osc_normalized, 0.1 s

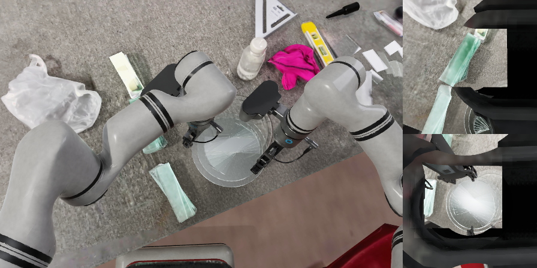R 316 -222 35, -12 6 -99, 70 -70 -13, 62. L 391 -60 33, 12 -7 -99, 72 -68 13, 62. Camera 149 1 705, 33 -10 -94, -4 -100 9

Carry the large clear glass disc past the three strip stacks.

[-0.001, 0.018, 0.091, 0.001, -0.002, 0.008, -1.00, -0.001, 0.016, 0.089, 0.004, 0.007, 0.002, -1.00]
